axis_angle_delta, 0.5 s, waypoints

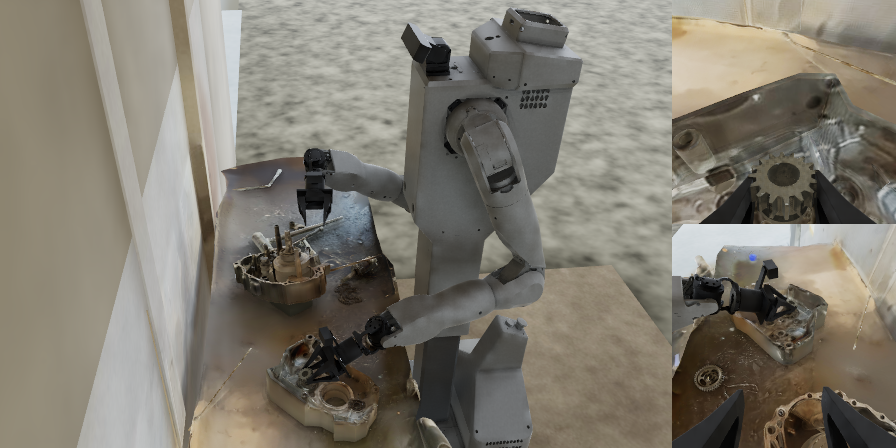R 419 73 294, 8 92 -38, 100 -9 0, 48. L 467 437 76, 89 24 -38, 26 -96 0, 35. Camera 518 1582 1319, -9 -82 -56, -99 10 0

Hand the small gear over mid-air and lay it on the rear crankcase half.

right position: 0.0 0.0 0.0; gripper: 4.8
left position: 0.0 0.2 -0.7; rotation: 0.72 -0.19 0.66 0.4; gripper: 3.0
